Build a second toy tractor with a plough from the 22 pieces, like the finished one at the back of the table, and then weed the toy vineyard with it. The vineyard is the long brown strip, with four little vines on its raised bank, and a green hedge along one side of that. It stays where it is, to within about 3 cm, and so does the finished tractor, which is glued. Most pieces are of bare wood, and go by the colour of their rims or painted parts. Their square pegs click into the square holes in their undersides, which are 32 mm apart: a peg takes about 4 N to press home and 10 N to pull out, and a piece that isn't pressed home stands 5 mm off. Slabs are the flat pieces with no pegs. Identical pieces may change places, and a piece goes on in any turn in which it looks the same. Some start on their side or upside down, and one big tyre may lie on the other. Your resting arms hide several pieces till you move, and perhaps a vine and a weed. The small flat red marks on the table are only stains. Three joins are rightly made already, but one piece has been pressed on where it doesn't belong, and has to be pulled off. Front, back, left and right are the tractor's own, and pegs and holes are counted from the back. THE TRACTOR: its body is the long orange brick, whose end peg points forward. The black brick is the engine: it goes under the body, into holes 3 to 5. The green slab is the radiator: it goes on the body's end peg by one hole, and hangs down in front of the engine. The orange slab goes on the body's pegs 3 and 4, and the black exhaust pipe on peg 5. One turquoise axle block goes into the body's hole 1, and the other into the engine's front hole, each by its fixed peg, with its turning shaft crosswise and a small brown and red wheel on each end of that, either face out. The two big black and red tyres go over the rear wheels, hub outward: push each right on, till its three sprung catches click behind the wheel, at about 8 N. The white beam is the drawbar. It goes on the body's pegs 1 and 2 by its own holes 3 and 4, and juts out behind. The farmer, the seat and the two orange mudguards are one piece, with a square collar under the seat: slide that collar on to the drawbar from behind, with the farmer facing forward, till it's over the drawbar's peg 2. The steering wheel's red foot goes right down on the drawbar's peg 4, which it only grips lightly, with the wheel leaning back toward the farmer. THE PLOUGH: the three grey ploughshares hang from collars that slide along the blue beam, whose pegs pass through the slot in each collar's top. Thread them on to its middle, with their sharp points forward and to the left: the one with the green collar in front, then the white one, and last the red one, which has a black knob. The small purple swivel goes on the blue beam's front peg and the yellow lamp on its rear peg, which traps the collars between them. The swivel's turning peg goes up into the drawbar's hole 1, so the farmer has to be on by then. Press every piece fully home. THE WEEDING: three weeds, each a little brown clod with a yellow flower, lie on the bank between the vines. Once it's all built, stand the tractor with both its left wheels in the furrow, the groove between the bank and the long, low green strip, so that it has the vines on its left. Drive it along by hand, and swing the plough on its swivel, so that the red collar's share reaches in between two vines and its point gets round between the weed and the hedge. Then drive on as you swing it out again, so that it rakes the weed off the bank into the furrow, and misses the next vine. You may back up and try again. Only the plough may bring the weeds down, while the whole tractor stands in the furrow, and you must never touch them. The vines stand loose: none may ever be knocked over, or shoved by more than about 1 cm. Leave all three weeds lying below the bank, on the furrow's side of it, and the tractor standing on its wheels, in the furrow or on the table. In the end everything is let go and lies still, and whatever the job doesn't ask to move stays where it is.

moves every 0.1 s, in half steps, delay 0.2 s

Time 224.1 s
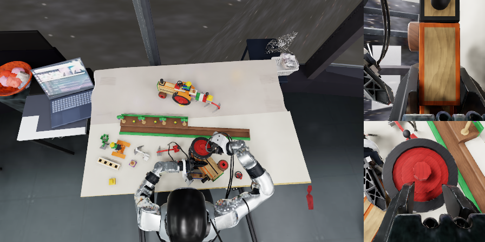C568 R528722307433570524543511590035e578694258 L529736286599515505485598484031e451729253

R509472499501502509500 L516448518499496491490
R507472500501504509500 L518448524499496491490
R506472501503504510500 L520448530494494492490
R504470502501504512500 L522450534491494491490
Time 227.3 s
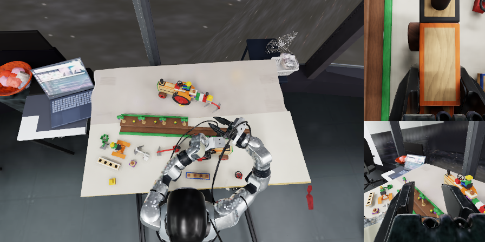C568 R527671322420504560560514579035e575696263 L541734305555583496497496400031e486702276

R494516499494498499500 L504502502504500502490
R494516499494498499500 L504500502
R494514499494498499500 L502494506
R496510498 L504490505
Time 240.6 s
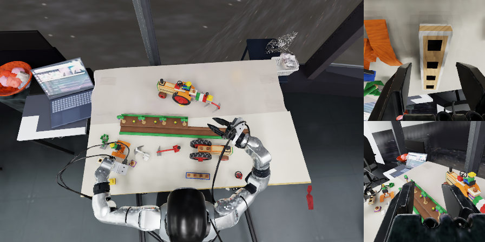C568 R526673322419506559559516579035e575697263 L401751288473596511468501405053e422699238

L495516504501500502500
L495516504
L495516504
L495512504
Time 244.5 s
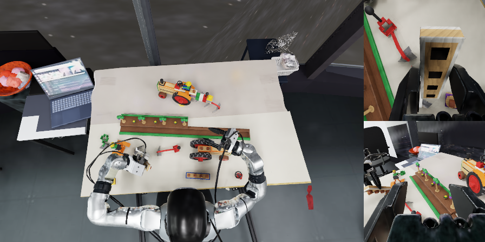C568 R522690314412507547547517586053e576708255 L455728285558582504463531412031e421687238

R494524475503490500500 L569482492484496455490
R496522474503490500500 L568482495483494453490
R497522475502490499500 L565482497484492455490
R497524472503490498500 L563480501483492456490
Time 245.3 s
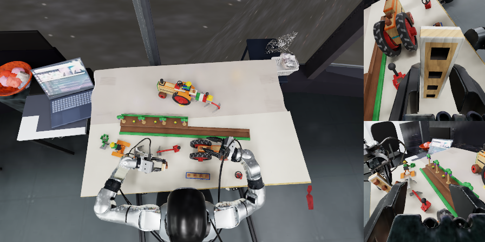C568 R521700305407507537538517591053e576713247 L479724284591541497484527405031e422698241

R495530462502486499500 L560476504475496459490
R495530459503486500500 L558472502472496461490
R495530456503484500500 L558470502472498461490
R495532452501484502500 L557464500471500464490
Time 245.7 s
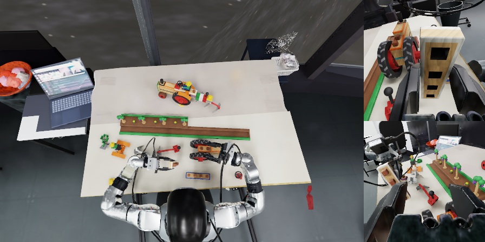C568 R521706299405507531532517593053e576716242 L490720284598518496493516402031e425706244

R495532452503484500500 L556462499471502464490
R496530451501484502500 L548458498471504467490
R494526455503484500500 L538460497473506470490
R496520461502486499500 L529464496480506475490
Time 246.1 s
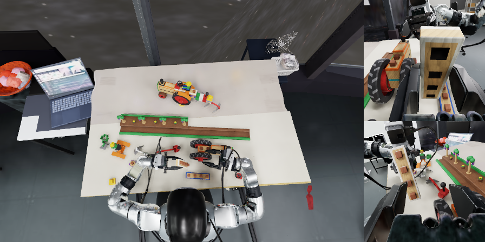C568 R521712292403506523524518596053e575718237 L500715285600496495495500400031e429712246

R496512474502492499500 L518476497488504484490
R496510478500494500500 L512476496491504487490
R496510478501492502500 L510474497491504487490
R496510478501492502500 L512472496492504486490
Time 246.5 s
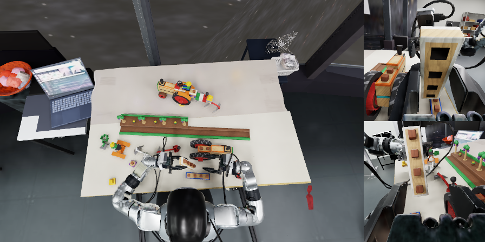C568 R521715287402506517518517597053e575719233 L504711285598483495493489401031e431715248

R496510478498494501500 L509474496493504487490
R498512480498496501500 L509474496493504487490
R498510480498494501500 L509474496493504487490
R498508480500494500500 L510476497493504487490
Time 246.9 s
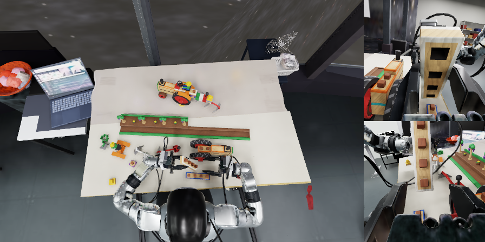C568 R521717284401505514515517597053e575719231 L506709285597477495492484402031e432716249

R497506485 L508480497496504491490
R497504490 L505486496498504494490
R497500492 L502490496
R497500492 L502490496
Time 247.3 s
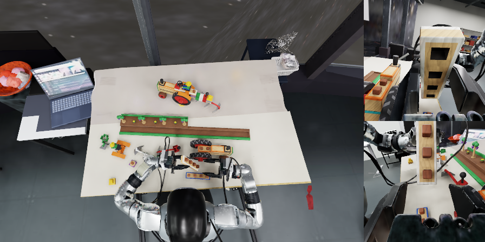C568 R521718282401506513513517598053e574719230 L507706285596473495490480403031e433717249

R495500494 L502490496
R495500494 L502490496
R496500495 L500492497
L502494499
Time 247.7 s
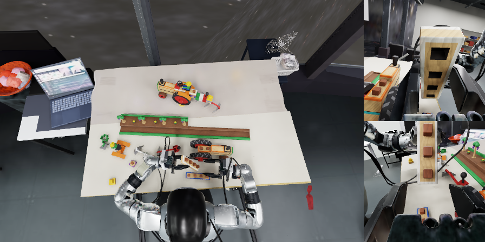C568 R520718281401506512513517598053e574719230 L507706285596472495489480403031e433717250

hold
hold
hold
hold
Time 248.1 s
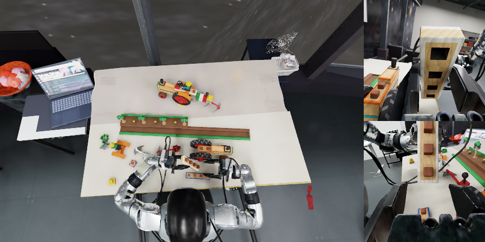C568 R520718281401506512512517598053e574719229 L507705284596471494488481403031e433717250

R486500501
R474502502
R468502501
R472504503
R482504503
R486502501
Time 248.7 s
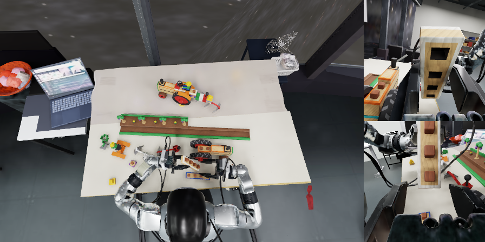C568 R516718281401505512512518598053e573720230 L507705284596471494488481403031e433717250

R486502501
R482500503
R482502503
R482502503500498500500
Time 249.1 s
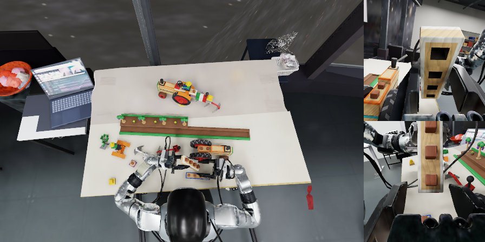C568 R514719281401505512512518598053e573721231 L507705284596471494488481403031e433717250

R488502501500498500465
R494500502500500500465
R498500501502500499479
R498500501502500499487
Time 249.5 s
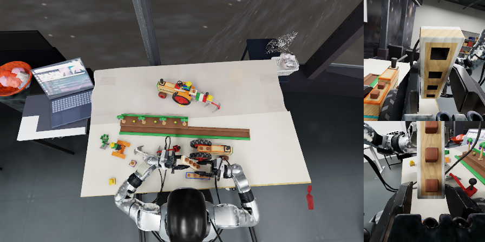C568 R511719281401505511512518598035e572722232 L507705284596471494488481403031e433717250

R497500500502500499487
R498500501502500499487
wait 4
L502500499500500500517
L502500499500500500517
L502500499500500500512
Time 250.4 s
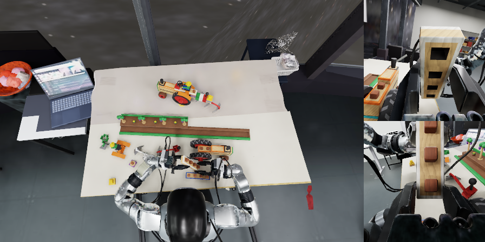C568 R511719281401505511512518598031e572722232 L507705284596471494488481403032e433717250

hold
L483508500
R502498499498500501490 L465512503
R500480503499498498490 L448518506
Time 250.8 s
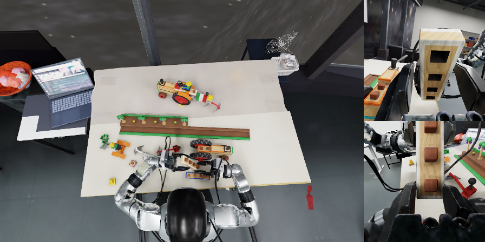C568 R511719281401506511512518598031e572722232 L507705284595471494488481403046e433717250

R497462507499494496490 L443516510501498502500
R493442500504486485490 L456514507500496503537
R489432491504480475490 L472510506499496506537
R490442483504478468490 L487508502499496506523
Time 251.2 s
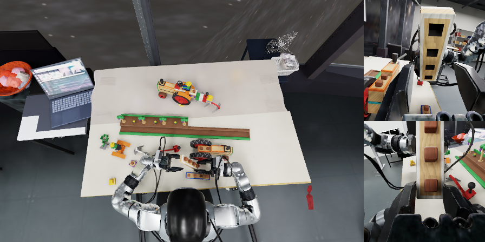C568 R510715282401508508510517598031e574719236 L500708284596472493488481403053e431715247

R495458479503482466490 L491508501499498506505
R504472482503486466490 L497510500497498507500
R511476487506488464490 L502512499496498508500
R516476498509490464490 L509516496494498512500
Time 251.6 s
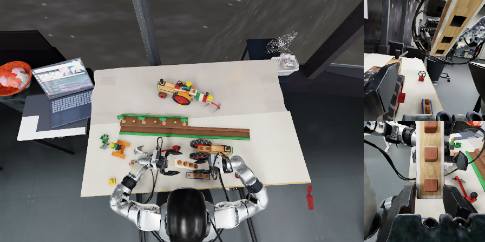C568 R508705279404528496498510599031e578708248 L497709285597475494489480403082e429714246

R521476505507492463490 L515520494492498513500
R529464526506500464490 L530526490490498520500
R534454547505506466490 L541530488489496523500
R529466543501510477490 L532524489491498519500
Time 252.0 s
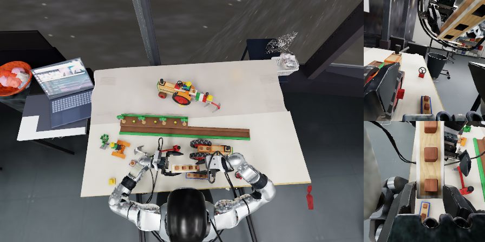C568 R510700277414550491491502600031e580695255 L499711284598480496492477403082e429713246

R531486559499516481490 L532526486492496520500
R536496573499518481490 L538532487493494525500
R538492586505520479490 L543534484494496526500
R540516579502518479490 L535534487496496525500
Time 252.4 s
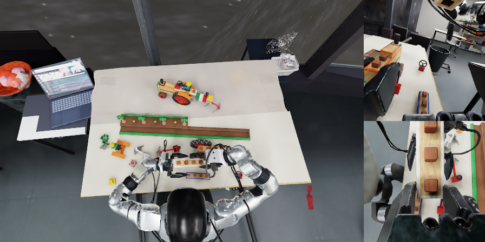C568 R514695284423564494493501600031e578684260 L506714282600491500497471404082e429713247

R541540574501518477490 L528532487498494524500
R541550569501516477490 L523530488501494522500
R535554559504512478490e496494505 L519526489501494519500
R534562550503510480490e498498501 L514526492503494518500
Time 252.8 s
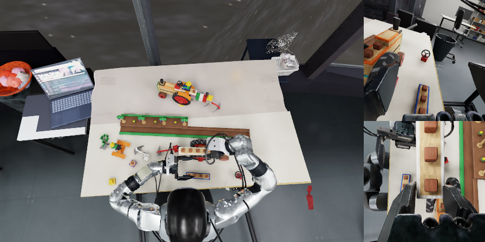C568 R520699296432573499500501600031e576681263 L512719280600505503504469405082e429712249

R532566541501510482490 L511524495503496518500
R520542528502508489490 L506516498501498512500
R516538523503506490490 L503514498501498509500
R513536518503506493490 L502514499501496509500
